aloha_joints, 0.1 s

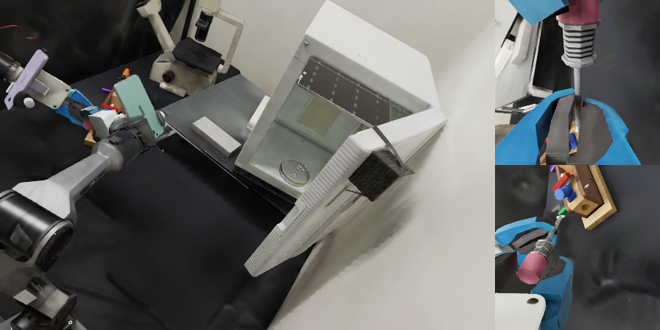R joints 12 78 -66 46 55 134, 329 -15 218, 39 65 -65, 7 -73 -68, 51. L joints 0 81 -56 -68 51 -76, 386 41 167, 49 -74 -46, -67 2 -74, 5. Camera -174 -509 867, 74 13 -66, 47 -80 37
[-0.005, 1.418, -0.973, -1.181, 0.896, -1.333, 0.04, 0.217, 1.362, -1.160, 0.808, 0.961, 2.330, 0.34]

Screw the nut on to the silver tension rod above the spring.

[-0.011, 1.380, -0.895, -1.319, 0.831, -1.059, 0.00, 0.093, 1.390, -1.081, 1.042, 1.060, 2.157, 0.35]
